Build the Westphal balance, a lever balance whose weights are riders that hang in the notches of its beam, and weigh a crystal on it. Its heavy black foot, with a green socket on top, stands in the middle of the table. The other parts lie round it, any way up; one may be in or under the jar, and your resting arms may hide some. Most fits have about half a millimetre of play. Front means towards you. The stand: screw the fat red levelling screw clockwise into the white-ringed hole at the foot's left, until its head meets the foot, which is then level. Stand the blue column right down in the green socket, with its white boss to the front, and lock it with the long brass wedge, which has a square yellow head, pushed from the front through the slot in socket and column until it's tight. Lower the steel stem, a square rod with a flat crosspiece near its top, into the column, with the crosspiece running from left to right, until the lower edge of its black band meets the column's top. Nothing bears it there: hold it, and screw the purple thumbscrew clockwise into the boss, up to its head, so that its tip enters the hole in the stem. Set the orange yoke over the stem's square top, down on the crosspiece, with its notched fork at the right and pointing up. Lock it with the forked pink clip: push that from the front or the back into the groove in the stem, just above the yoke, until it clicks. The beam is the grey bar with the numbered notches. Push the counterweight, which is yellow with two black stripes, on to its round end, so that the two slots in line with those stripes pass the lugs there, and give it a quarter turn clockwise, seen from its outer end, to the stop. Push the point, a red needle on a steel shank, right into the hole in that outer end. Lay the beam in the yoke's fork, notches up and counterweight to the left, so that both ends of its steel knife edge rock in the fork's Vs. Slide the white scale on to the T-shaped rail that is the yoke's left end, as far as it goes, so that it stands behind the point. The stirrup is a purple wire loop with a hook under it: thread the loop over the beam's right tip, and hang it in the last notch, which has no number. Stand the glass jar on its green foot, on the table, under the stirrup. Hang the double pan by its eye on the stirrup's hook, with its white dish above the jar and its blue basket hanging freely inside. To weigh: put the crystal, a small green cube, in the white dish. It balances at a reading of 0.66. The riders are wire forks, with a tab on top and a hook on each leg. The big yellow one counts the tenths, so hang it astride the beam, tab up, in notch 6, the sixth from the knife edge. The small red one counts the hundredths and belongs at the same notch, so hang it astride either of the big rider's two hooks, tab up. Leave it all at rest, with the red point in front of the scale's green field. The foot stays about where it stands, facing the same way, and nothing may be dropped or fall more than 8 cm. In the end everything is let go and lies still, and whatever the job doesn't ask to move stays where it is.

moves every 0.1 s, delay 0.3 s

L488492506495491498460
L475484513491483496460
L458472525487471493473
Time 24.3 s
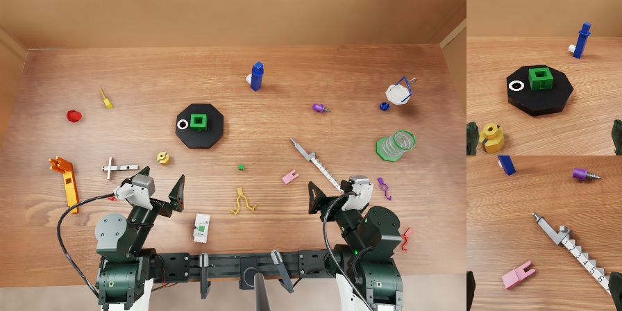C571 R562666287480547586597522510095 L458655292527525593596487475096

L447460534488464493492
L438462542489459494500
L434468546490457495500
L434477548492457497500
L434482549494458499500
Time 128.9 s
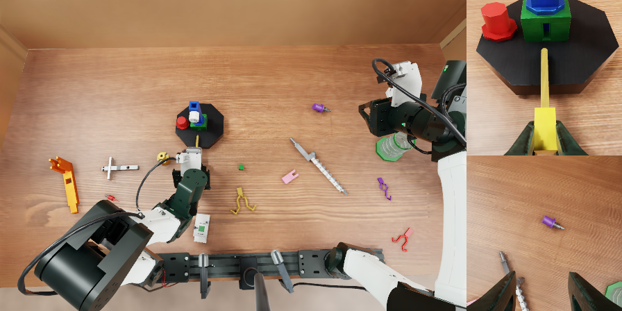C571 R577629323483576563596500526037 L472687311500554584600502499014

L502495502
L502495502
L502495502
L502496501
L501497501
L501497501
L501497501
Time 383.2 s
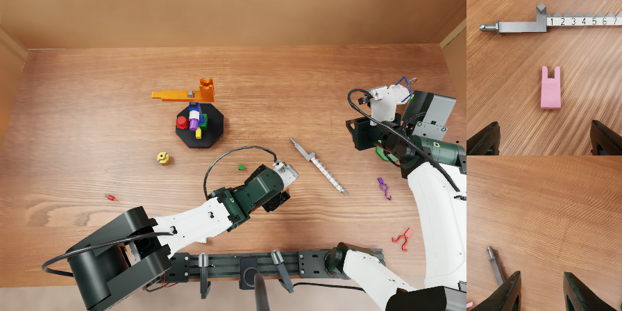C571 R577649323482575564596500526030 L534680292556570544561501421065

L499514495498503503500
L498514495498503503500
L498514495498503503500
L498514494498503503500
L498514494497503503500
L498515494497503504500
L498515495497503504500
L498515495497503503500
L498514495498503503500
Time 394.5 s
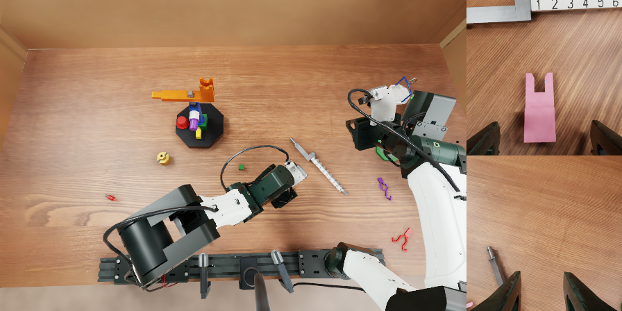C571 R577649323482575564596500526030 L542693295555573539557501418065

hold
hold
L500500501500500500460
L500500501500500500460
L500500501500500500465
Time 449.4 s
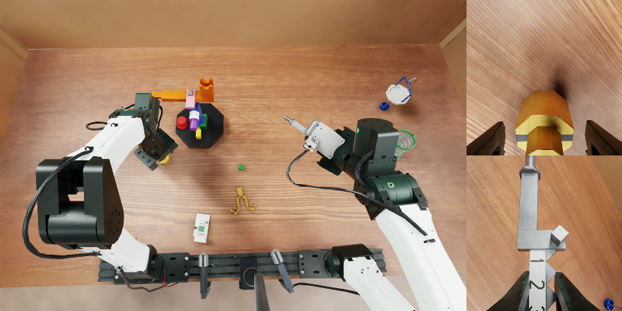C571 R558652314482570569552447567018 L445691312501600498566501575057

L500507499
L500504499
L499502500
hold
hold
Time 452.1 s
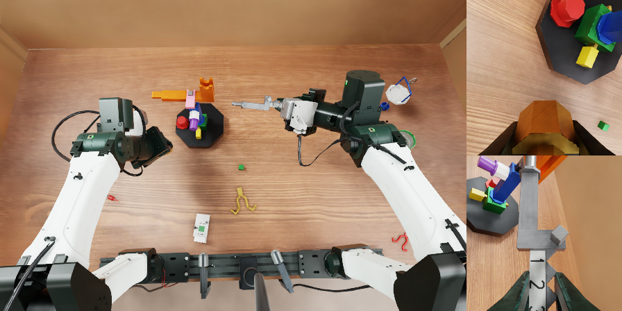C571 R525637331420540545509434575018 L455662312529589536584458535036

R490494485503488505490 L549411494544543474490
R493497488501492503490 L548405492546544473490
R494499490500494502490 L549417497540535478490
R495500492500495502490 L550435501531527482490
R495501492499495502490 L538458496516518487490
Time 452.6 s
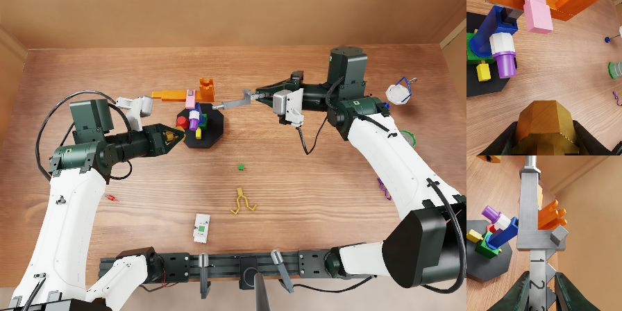C571 R514630331407528524495426567018 L469641312568557545571435475036

R495501492499495502490 L524474490504512490490
R495501492499495502490 L512481490501507492490
R496501493499495502490 L510481491503506494490
R496501493499495501490 L509481491504506494490
R496501493499496501490 L509482490504507495490
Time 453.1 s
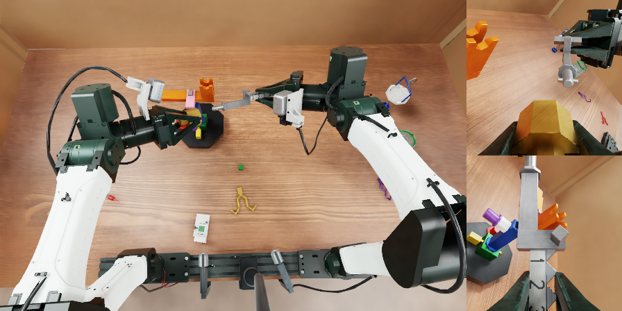C571 R514630331407527523494425566018 L480627316584535542554439442036

R496501494500496501490 L509483490504507495490
R496502494499496502490 L509483490504507495490
R496502494499496502490 L509483490504507495490
R496502493499496502490 L509483490504507495490
R496502493499496501490 L509483490504507495490
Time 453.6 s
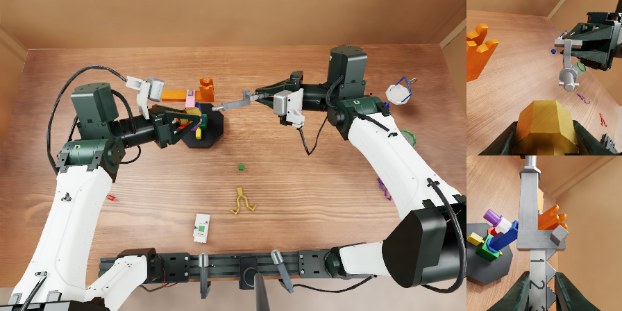C571 R514630331406527522494425566018 L480626316584534542554438442036

R496502493499496501490 L508484491503506496490
R496502493499496501490 L506486493503504497490
R496502493499496502490 L504487496503503498490
R496502493499496502490 L502489497503502499490
R496503493498496501490 L502489497503501499490
R496503493498496501490 L502489498503501499490
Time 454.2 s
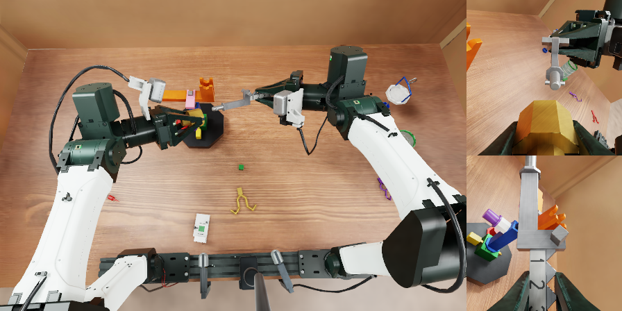C571 R514629331406527522494425566018 L482625314587531538549437440036

R496503493498496501490 L502489498503501499490
R496502493499496502490 L501489498503501499490
R496502493499496502490 L501490498503501499490
R496502493498496502490 L501490498503501499490
R496503493498496501490 L501490498503501499490
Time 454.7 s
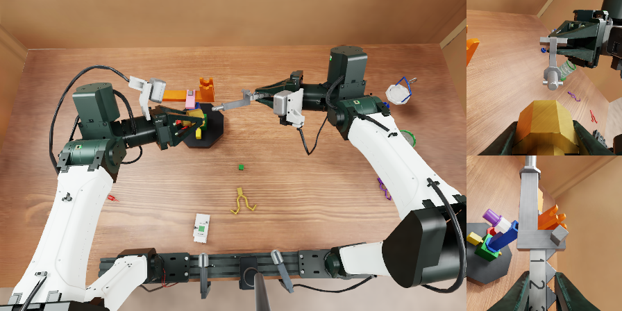C571 R514629331406527522494425566018 L482625314587531538548436440036

R496503493498496501490 L501490498503501499490
R496502493498496502490 L501490498503500500490
R496502494499496502490 L501490499503500500490
R496502493499496501490 L501490499503500500490
R496502493498496501490 L501490499503500500490
R496502493499496502490 L501490499503500500490
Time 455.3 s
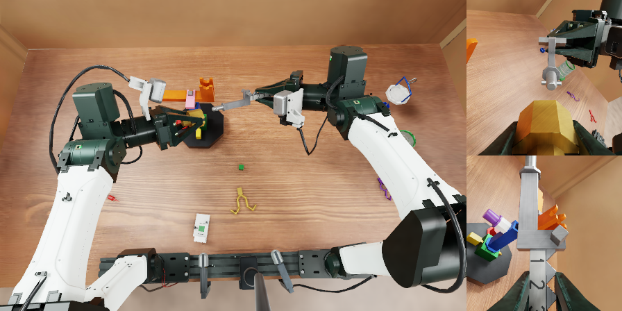C571 R514629331406527522494425566018 L482625314588530537548436439036

R496502494499496502490 L500490499503500500490
R496502493499496502490 L500490499503500500490
R496503493498496501490 L500491499
R496503493498496501490 L500492500
R496503493498496502490 L500494500
R496502494499496502490 L500496500
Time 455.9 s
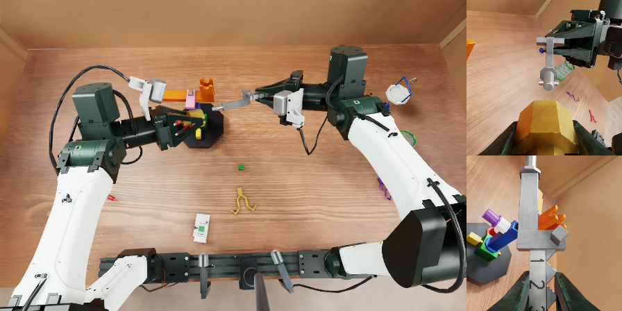C571 R514629331406527522494425565018 L482624313588530537548437439036

R496503493498496501490 L500496500
R496503493498496501490 L500497500
R496502494498496502490 L500497499
R496502494499496502490 L500497499
R496502494499496502490 L500497499
R496502494498497501490 L500497499
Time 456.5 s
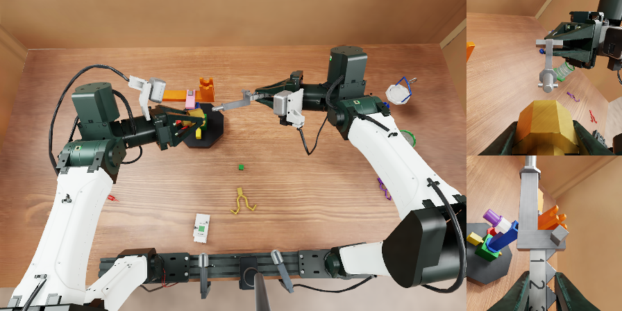C571 R514629331406527522494425566018 L482624314588530538548437438036

R496503493498496501490 L500497499
R496503493498496501490 L500498499
R496502494498497502490
R496502494499497502490
R496502494498496501490
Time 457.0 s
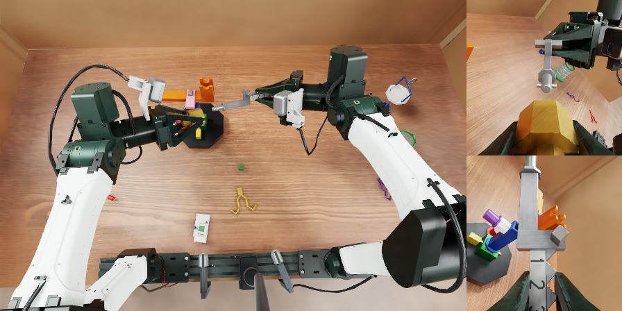C571 R514629331406527522494425565018 L482623313588529538548438438036

R496504492497496501490
R496503493498496501490
R496503494499496501490
R496503494499496502490
R496503494499496502490
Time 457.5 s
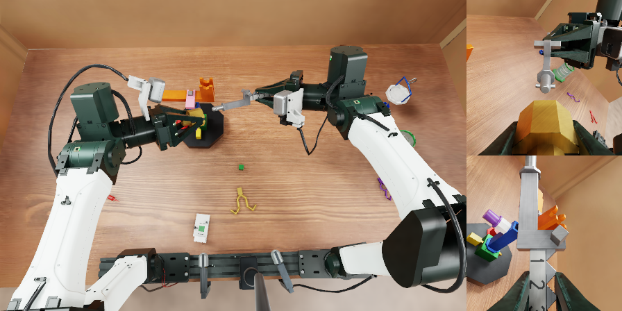C571 R514629331406527522494425566018 L482623313588529538548438438036

R496503493498497501490
R496504493498497501490
R496504493498496501490
R496504493498496501490
R496503493498497501490
R496503493498497501490
R496504493498496501490
R496504493498496501490
R496503493498497501490
R496503493498497501490 L500498500
R496504493498497501490 L500497500
R496504493498497501490 L500497500
R496504493498496501490 L500497500
R496504493498496501490 L500497500
R496503493498497501490 L500497500
R496503493498497501490 L500497500
R496504493498496501490 L500496501
R496504493498497501490 L500496501
R496503493498497501490 L500496501
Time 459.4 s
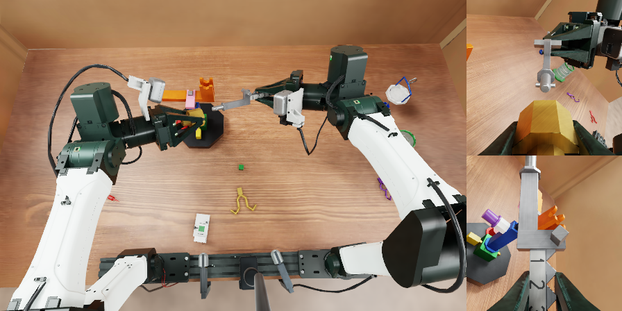C571 R514629331406527522494424565018 L482623313588529538548438438036

R496504493498497501490 L500496501
R496504493498497501490 L500496501
R496504493498497501490 L500496501
R496504493498497501490 L500496501
R496504493498497501490 L500496501
R497504494498497501490 L500496501
R498504494498497501490 L500498501
R499504496498498501490
R499504496
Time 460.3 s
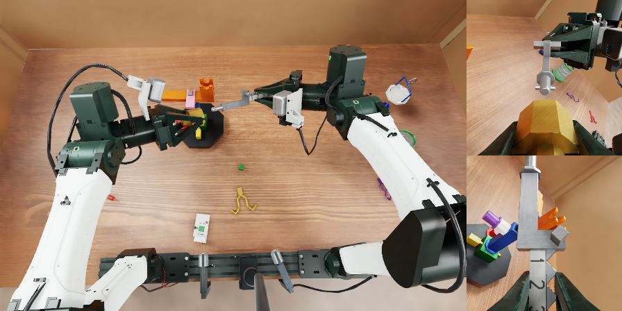C571 R513629331406527521493424565018 L482623313588529538548438438036

R499505497
R500505497
R499505497
R499505497
R500505497
R500505497
R500505497
R500505497
R500505497
R500505498
R500505498
R500504499
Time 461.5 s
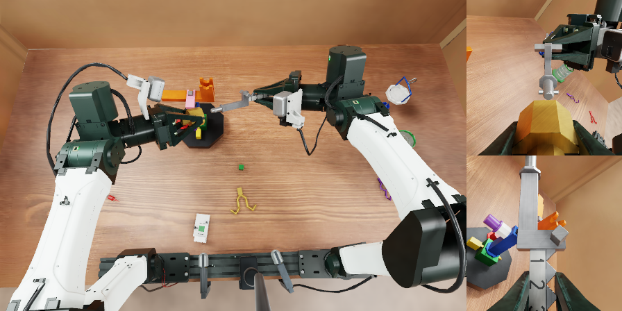C571 R513629330405526520493424565018 L482622313588529538548438438036

R500503499
R500503499
R500503499
R500503499 L503498502501501500490
R500503499 L505497503502502501490
R500502500 L505497503
L505500504
L506505505
L504506506
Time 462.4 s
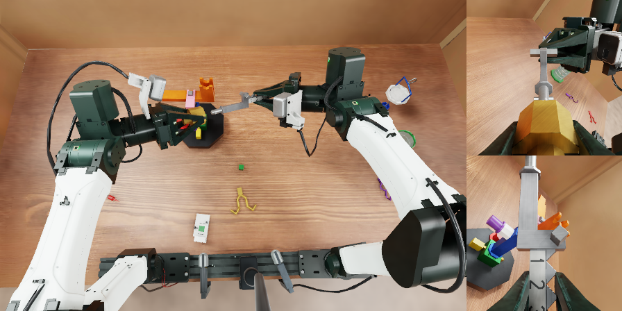C571 R513630329405526519493425566018 L483621313588529537547439436036

L504508507
L504509508
L503509507498498502490
L501510506497498502490
L499510505498498502490
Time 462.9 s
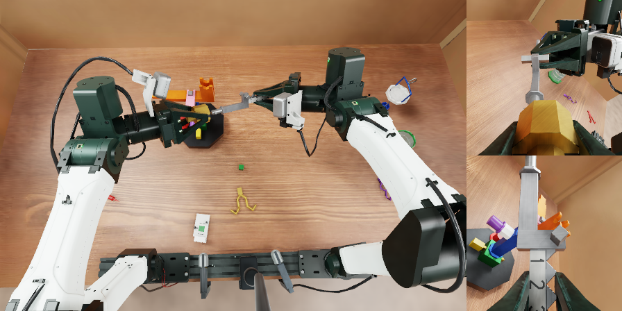C571 R513630329405526519493425566018 L486619314589528536545441434036

L498509505
L499508504
L499508504
L499508504
L499508504
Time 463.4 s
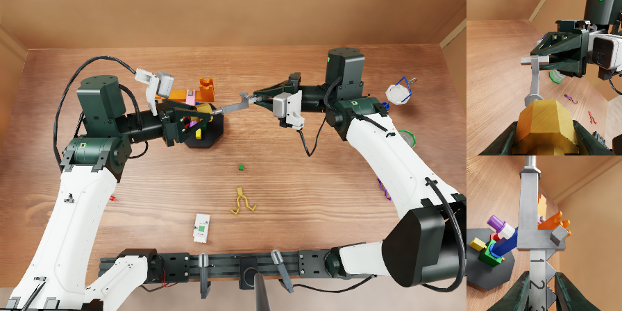C571 R513630329405526519493425566018 L487620314589528536546441434036

L499508504
L499507504
L499506503
L499503501
L499502500
L500502500
hold
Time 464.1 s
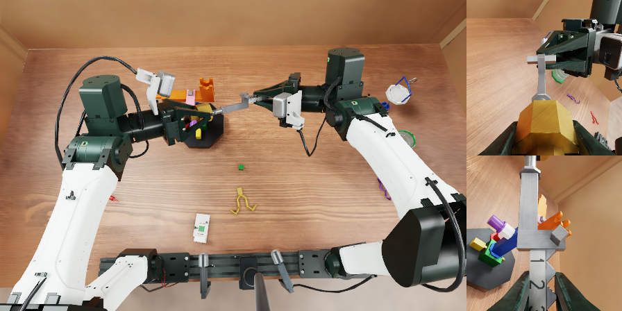C571 R513630329405526519493425566018 L486621315588530537547440435036

L500502500
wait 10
L500502499
L500502499
hold
hold
hold
hold
hold
hold
hold
hold
hold
L500502500500500499490
L500505500499499498490
L500504499
L500502498497499499490
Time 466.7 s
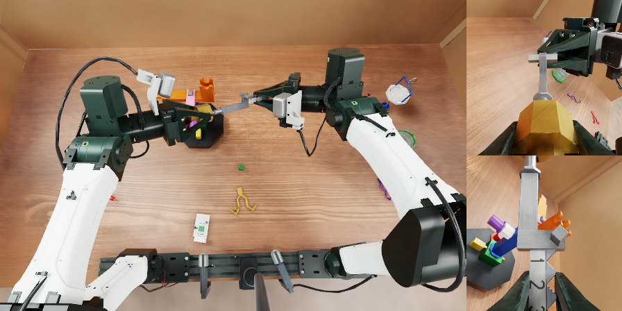C571 R513630329405526519493425566018 L486622315588530537547440435036

L500498498
L500497499
L500497499
L500497499
L500497499
L500497499
L500497499
L500497499
L500497499
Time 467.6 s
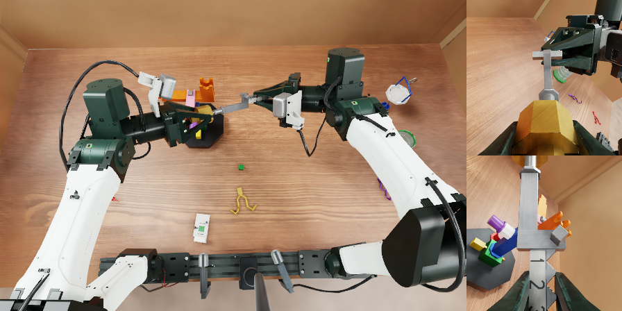C571 R513630329405526519493425566018 L486624316588529537548440436036

L500497499
L500497499
L500497499
L500497499
L500498500
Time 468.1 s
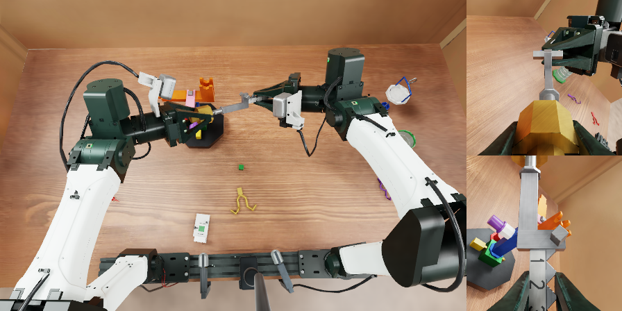C571 R513630329405526519493425566018 L486624316588530537548439437036

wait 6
L501499500
L501499501
L502499501
L502499501
L502499502
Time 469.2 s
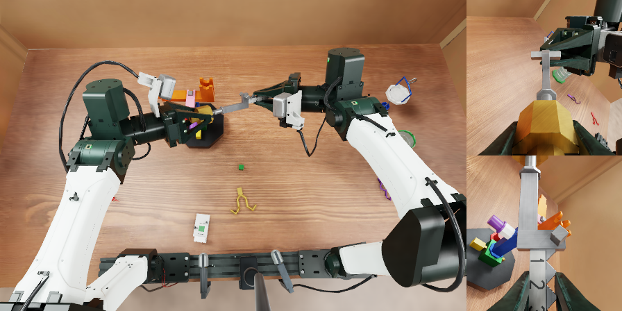C571 R513630329405526519493425566018 L487623315588529538547439436036

L501499502
L501499503
L501499503
L501499503
L501500503
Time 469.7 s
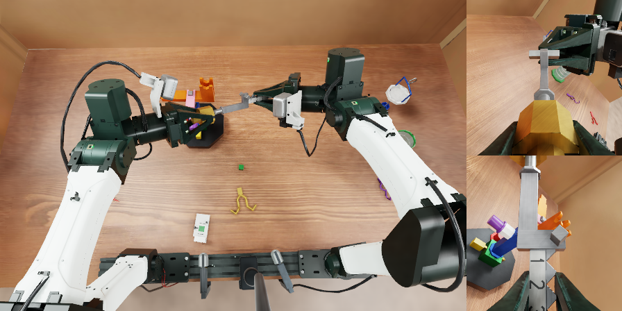C571 R513630329405526519493425566018 L487624315588530537547439437036

L500500502
L500500502
L500500502
L500500502
hold
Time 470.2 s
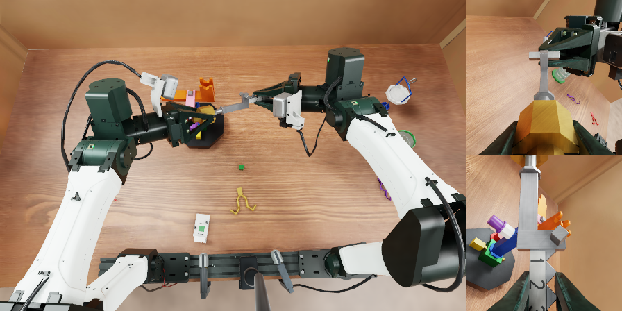C571 R513630329405526519493425566018 L488623315588530537548439437036

L500500502
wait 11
L501502501
L503502502
L504502502
L504503501
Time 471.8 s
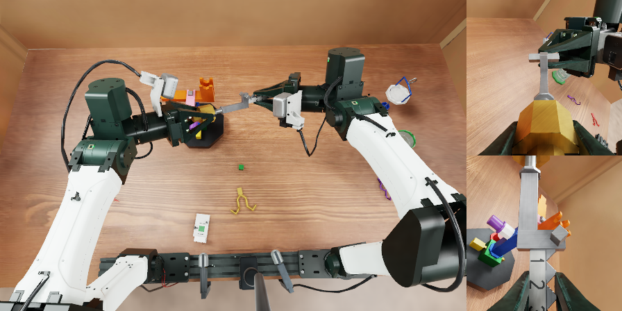C571 R513630329405526519493425566018 L488623316588529538548440436036

L505503502
L506503502
L506504502
R500502499 L506504502
R500502499 L506505502
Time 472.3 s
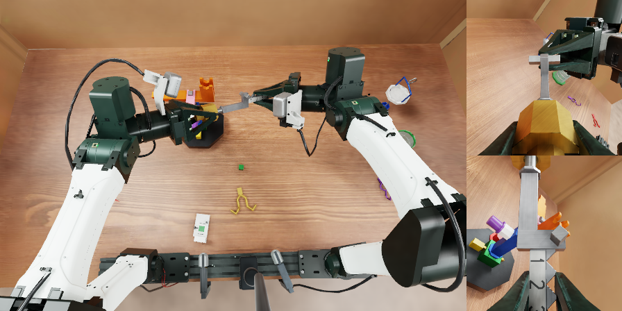C571 R513630329405526519493425566018 L489623317588529538547440436036

R500502499 L506504502
R500502499 L506505502
R500502499 L506505502
R500503499 L506505502
R499502499 L504505500
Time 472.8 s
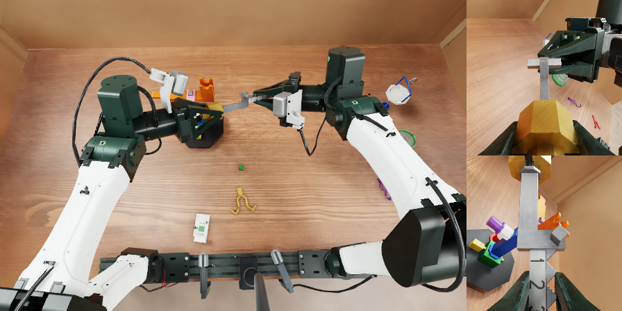C571 R513629329405526519493425566018 L492624318588529537547440436036

R499502498 L503504499
R498502497 L503504498
R498502497 L503504498
R498502497 L503504498
R498502497 L503504498
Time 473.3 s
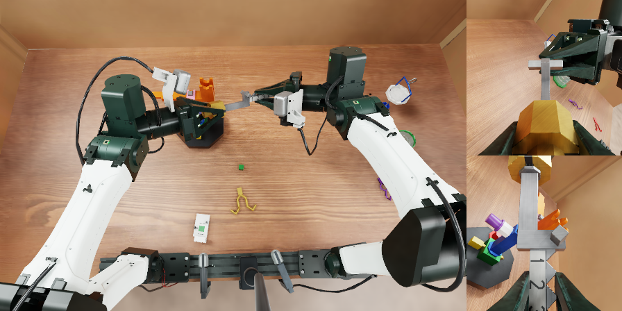C571 R514630330406526520494426566018 L493624319588529538548439436036

R498502497 L503504498
R497502497 L503503498
R497502497 L502503498
R497501496 L500500500500500500490
R497501496
R497501496
R497501496
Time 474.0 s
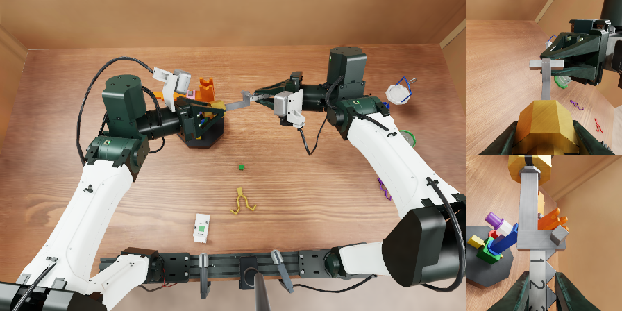C571 R514630330406526521494425566018 L493624319587529539548440437036

R497501496 L500500500510503504490
R497501496 L500500500520506509490
R497501497 L500500500529509513490
R498501497 L500500500534510515490
R498501497 L500500499536511516490
R497501496 L500499499538512516490
R497501497 L499499500539512517490
R498501497 L499499499539512517490
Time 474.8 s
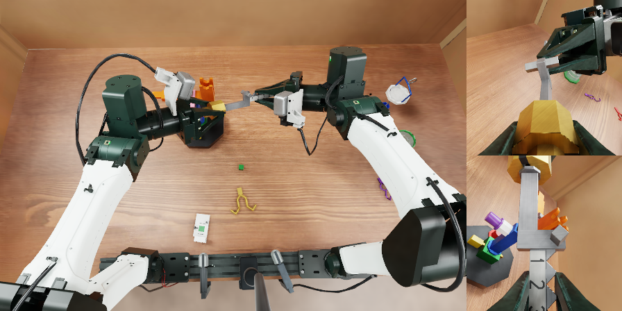C571 R514630330406526521494425566018 L493625319587529539548462421036

R498501497 L499499499539512517490
R497501497 L498499499539512517490
R497501497 L498499499539512517490
R498501497 L497499499538512517490
R498501497 L497499499538512516490
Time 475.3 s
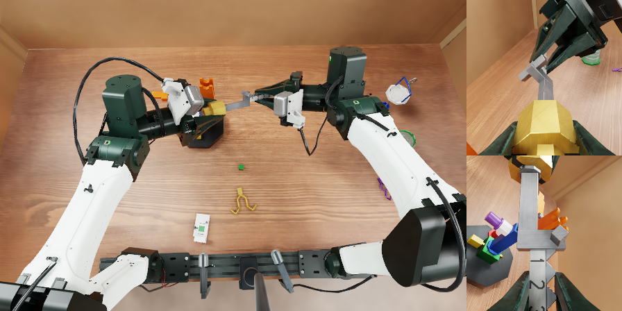C571 R514630330406526521493425566018 L493625319587529540539509408036

R498501497 L497498499538511516490
R497501497 L496498498538511516490
R497501497 L496498498538511516490
R498501497 L496498498538511516490
R498501497 L496498498538511516490
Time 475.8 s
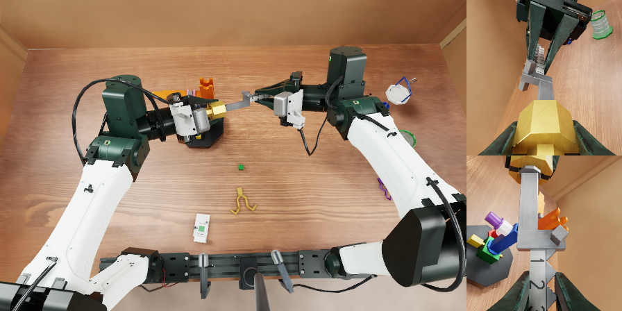C571 R514630330406526521493425565018 L493625319587529541520554418036

R498501497 L496498498528508512490
R498501497 L495498498518505508490
R498502497497499501490 L500500500500500500490
R498502497496499501490 L500500500500500500490
R498501497496499501490
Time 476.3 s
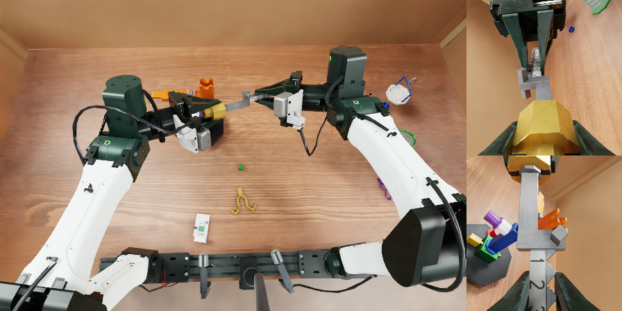C571 R514630330406526521493423564018 L493625319587528541501581442036

R498501497497499501490
R498501497497499501490
R498501497497499501490 L499500500501500500527
R498501497 L500500500501500500527
R499500498 L499502499500500501517
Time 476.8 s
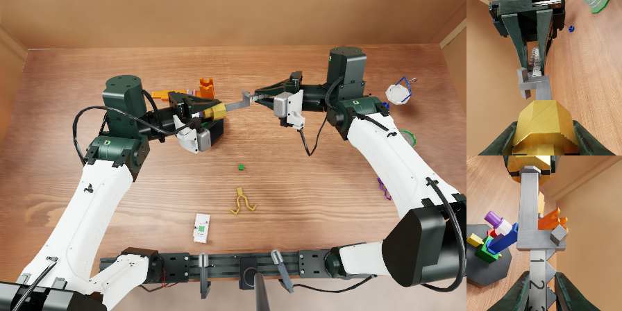C571 R514630330406526521493424564018 L493625319587528541501581442036

R503496502 L497504499
R504496503 L496504500
R504496503 L496504500
R504495503 L496504500497499500500
R504495502 L496504500497499500500
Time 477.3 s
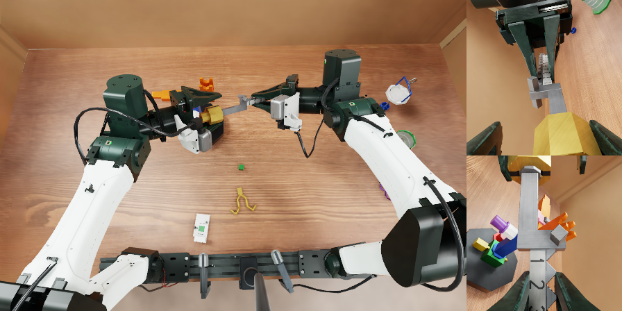C571 R512631329405527518491425566018 L494624319588527540500583445062

R504495503 L496504500497499500500
R504495503 L496504500497498501500
R504495503 L496504501497498501500
R504495502 L496504501497498501500
R504495503 L496504501497498501500
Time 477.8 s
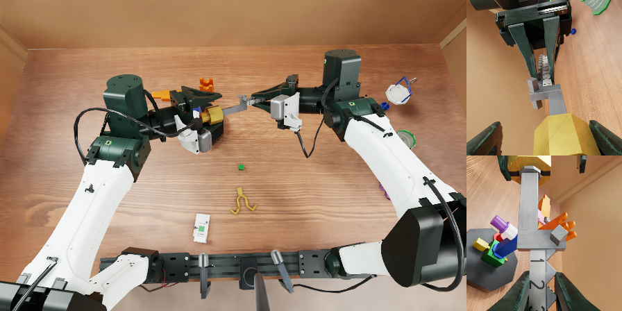C571 R512631329405527518492426566018 L494624318588527540500583445062

R504495502 L496504501497498501500
R504495502 L496504501497498501500
R504495502 L496502502
R504495502 L496501502
R504495502 L496500503
R503495502 L497500503
R502495501 L497500502
R502496501 L497500502
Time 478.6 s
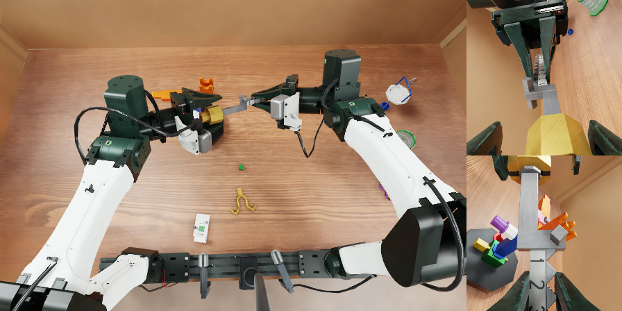C571 R512631329405527518492426567018 L494625318588528539500582443062

R502496502 L497500503
R502496502 L497500503
R502496502 L497500503
R502496502 L496500503
R502496502 L496500503
R502496502 L498500502
R502496502 L498500502
R501497502 L498500502
R501497501 L498500502
R500497501 L498500502
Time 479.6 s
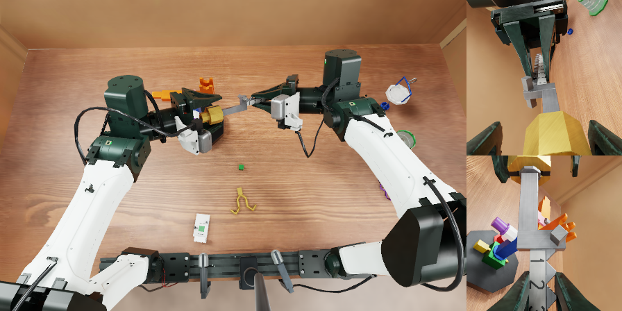C571 R512631328405526518492426567018 L494625318588528539500582443062

R500497501 L491498499
R500497501 L476494493
R500497501 L463486487
R500497501 L467477484506501498500
R500497501 L484476488509504498500
R500497501 L497483492508505498500
